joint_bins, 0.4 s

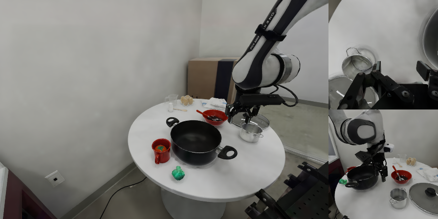R joints -3 17 -10 -143 6 161 11, 461 -110 140, 1 0 -100, 48 88 0, 70. Camera 137 403 501, 82 -33 -47, -40 -91 -7

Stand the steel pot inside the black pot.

116 134 127 137 130 125 114 213
